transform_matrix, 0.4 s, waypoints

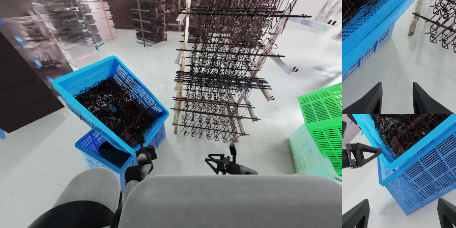R 327 -138 646, 52 84 -18, 62 -51 -60, 64. L 411 177 599, 79 -9 -60, 9 -96 26, 28. Base. Camera 66 60 1238, 70 0 -72, 0 -100 0
right matrix: 0.589 0.618 0.521 0.327 -0.203 -0.511 0.835 -0.138 0.782 -0.597 -0.175 0.646; gripper: 0.064
left matrix: 0.604 0.094 0.792 0.411 0.265 -0.960 -0.089 0.177 0.752 0.264 -0.604 0.599; gripper: 0.028
base: 0.000 0.000 0.000

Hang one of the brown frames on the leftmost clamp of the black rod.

right matrix: 0.587 0.619 0.521 0.327 -0.202 -0.511 0.835 -0.138 0.784 -0.596 -0.175 0.646
left matrix: 0.610 0.094 0.787 0.411 0.270 -0.958 -0.095 0.177 0.745 0.271 -0.610 0.600
base: 0.021 0.000 0.004
